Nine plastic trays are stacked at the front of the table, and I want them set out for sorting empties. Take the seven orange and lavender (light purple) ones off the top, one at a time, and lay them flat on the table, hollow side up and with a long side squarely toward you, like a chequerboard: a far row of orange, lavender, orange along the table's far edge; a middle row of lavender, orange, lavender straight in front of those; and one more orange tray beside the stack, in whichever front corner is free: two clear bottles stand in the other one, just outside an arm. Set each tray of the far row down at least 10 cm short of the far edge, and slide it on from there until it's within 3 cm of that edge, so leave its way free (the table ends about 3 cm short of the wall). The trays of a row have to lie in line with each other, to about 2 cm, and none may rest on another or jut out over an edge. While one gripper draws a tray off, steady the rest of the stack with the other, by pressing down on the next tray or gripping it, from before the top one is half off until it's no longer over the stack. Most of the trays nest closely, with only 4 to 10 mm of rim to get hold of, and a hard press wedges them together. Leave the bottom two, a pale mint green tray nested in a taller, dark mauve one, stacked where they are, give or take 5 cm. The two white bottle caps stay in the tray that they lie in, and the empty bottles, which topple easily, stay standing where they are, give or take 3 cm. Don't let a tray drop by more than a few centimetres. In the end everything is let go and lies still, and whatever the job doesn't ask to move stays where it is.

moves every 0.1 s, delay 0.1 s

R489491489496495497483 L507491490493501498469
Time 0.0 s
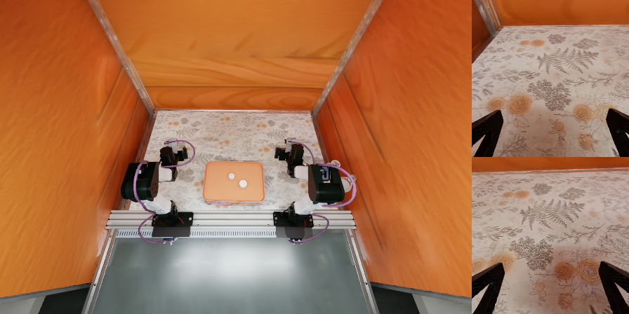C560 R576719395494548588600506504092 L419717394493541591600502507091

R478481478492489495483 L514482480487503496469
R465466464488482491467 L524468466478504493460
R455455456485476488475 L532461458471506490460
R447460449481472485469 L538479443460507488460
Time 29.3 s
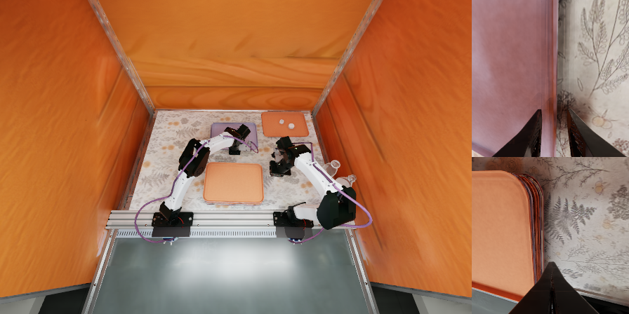C560 R550708344470595505595530498000 L502735398499594534501534406023

L499501498
L499501498
L499502500
L499502501
L499502503
L499501504
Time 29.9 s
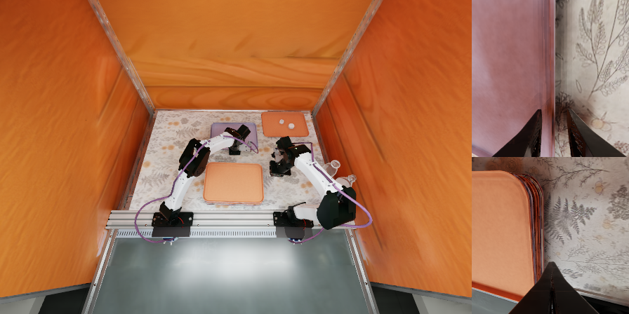C560 R550708344470595505595530498000 L502736399499594534501534406023

L498501503
L498501501
hold
hold
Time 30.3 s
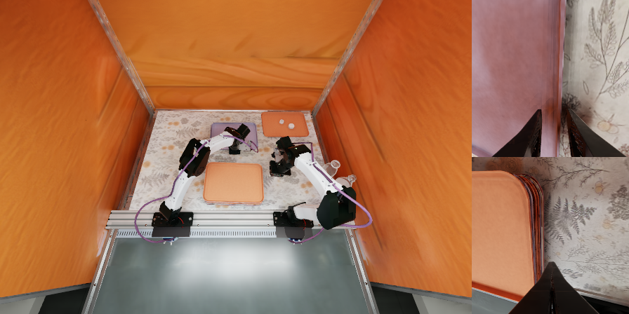C560 R550708344470595505595530498000 L502736400499594534501534406023

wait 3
L498501499
L498501498
L498501498
L499501498
L499501499
L498500503501500500500
L498499507
L498498515504500500500
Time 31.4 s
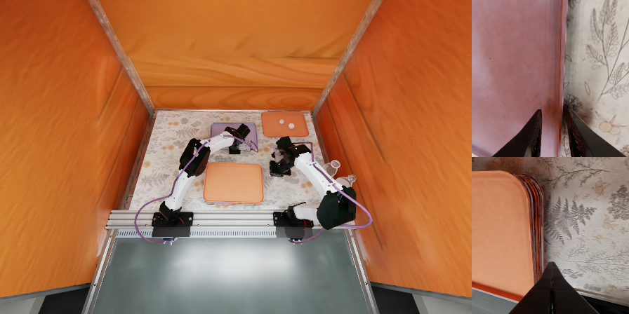C560 R550708344470595505595530498000 L502736400499594534501534406023

L497498522506500500500
L498498527508500501500
L500498532509500500500
L500498536511500500500
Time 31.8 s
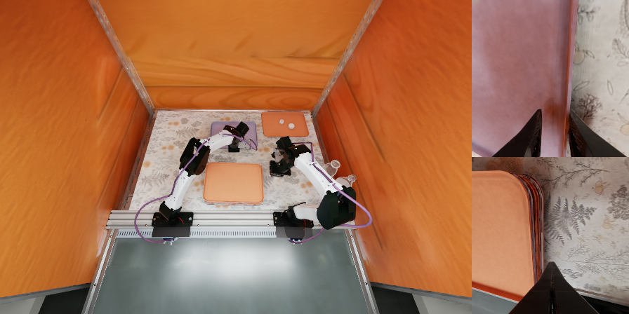C560 R550709344470595505595530498000 L502736405500593536500536407023

L499498538511499501500
L498498539512499501500
L498498540513499501500
L497498537512499502500
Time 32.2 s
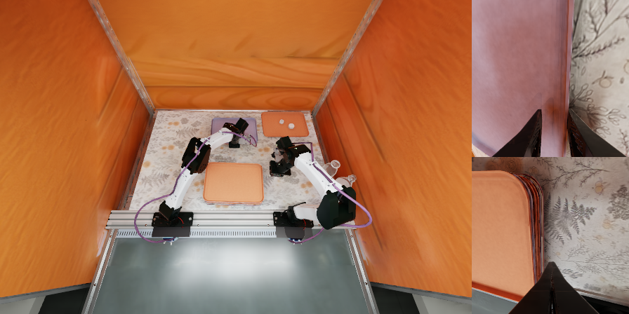C560 R550709344470595505595530498000 L503736415501590543500543410023

L497498537512498502500
L497498534511498502500
L497498529510498502500
L496498524509498502500
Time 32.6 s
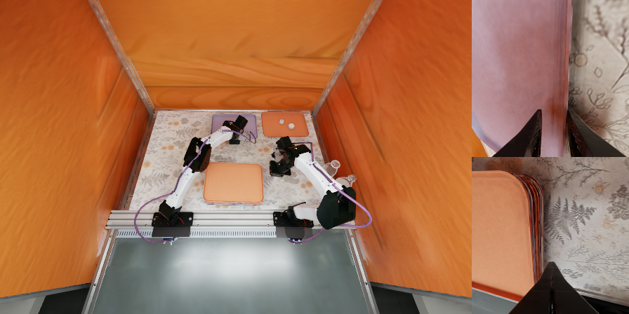C560 R550709344470595505595530498000 L503736422501588548499548412023

L497499521508498501500
L497499517507498501500
L497499514506498501500
L497499511506498501500
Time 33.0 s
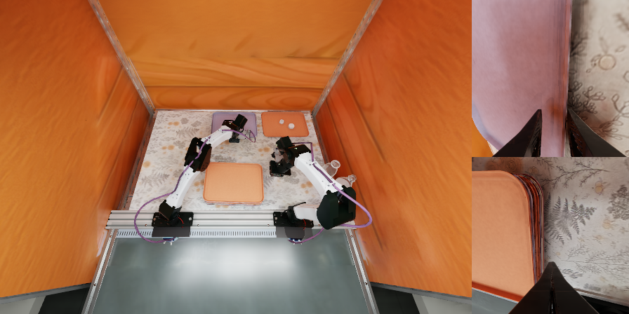C560 R550709344470595505595530498000 L503736425501586550499550414023

L497499510506498501500
L497499510505497501500
L497499510505497501500
L497493505505498501500
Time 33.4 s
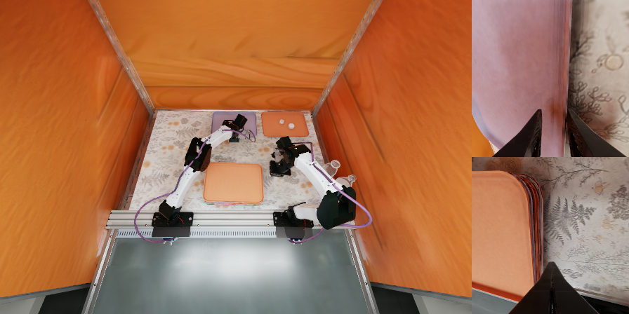C560 R550709344470595505595530498000 L502736427501585552499552415023

L498487499503498501500
L498471495
L499454492
L498441471500500500500
